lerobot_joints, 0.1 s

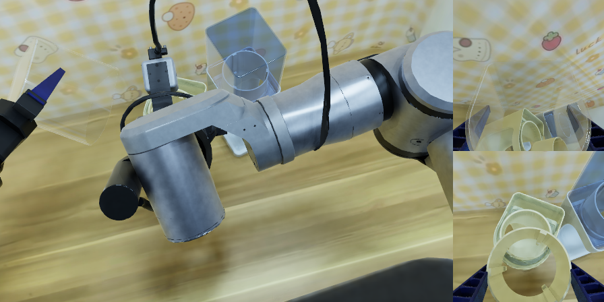R joints -98 -29 76 -100 -53 91 12, 457 14 247, 63 -7 -77, -11 -99 -1, 82. L joints -24 28 16 -104 71 60 74, 538 183 317, 77 -60 -24, -22 -59 77, 94. Camera 155 24 867, 34 -11 -93, -31 -95 0
{"right_j1.pos": -97.9, "right_j2.pos": -28.7, "right_j3.pos": 75.9, "right_j4.pos": -99.9, "right_j5.pos": -53.1, "right_j6.pos": 90.9, "right_j7.pos": 12.0, "right_grip.pos": 79, "left_j1.pos": -23.8, "left_j2.pos": 28.4, "left_j3.pos": 15.8, "left_j4.pos": -104.5, "left_j5.pos": 70.8, "left_j6.pos": 60.2, "left_j7.pos": 73.7, "left_grip.pos": 91}

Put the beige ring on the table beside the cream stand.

{"right_j1.pos": -97.5, "right_j2.pos": -28.5, "right_j3.pos": 76.6, "right_j4.pos": -105.4, "right_j5.pos": -52.7, "right_j6.pos": 93.7, "right_j7.pos": 16.0, "right_grip.pos": 60, "left_j1.pos": -23.0, "left_j2.pos": 27.2, "left_j3.pos": 16.5, "left_j4.pos": -103.4, "left_j5.pos": 73.1, "left_j6.pos": 60.2, "left_j7.pos": 73.4, "left_grip.pos": 75}
